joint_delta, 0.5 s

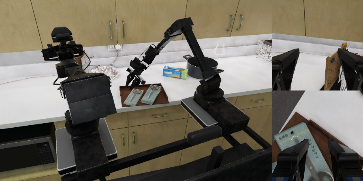R joints 17 42 6 57 45 -143, 433 -44 101, 1 62 -79, 90 34 28, 32. L joints 4 -55 68 0 -16 1, 294 311 466, 100 7 5, 7 -100 -1, 65. Camera -591 313 747, 79 -32 -53, -37 -93 0

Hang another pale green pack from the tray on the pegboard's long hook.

R531513458224481622501
